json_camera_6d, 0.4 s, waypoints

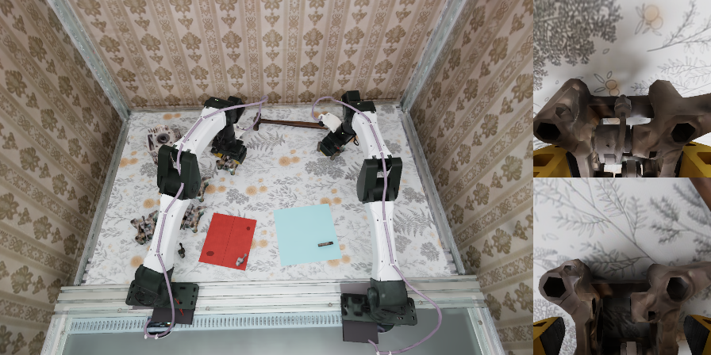R 245 -123 1138, -22 32 92, 69 -62 37, 77. L -129 -67 1088, 1 54 84, 93 32 -21, 53. Camera 946, -3 -52 -85
{"right": {"position": [0.245, -0.123, 1.138], "rotation": [-0.688, -0.721, 0.086, 0.693, -0.616, 0.374], "gripper": 0.077}, "left": {"position": [-0.129, -0.067, 1.088], "rotation": [0.380, -0.779, 0.499, 0.925, 0.316, -0.211], "gripper": 0.053}}

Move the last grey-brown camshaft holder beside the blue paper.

{"right": {"position": [0.246, -0.125, 1.136], "rotation": [-0.688, -0.721, 0.081, 0.693, -0.620, 0.368], "gripper": 0.077}, "left": {"position": [-0.131, -0.066, 1.102], "rotation": [0.344, -0.793, 0.502, 0.939, 0.283, -0.198], "gripper": 0.013}}
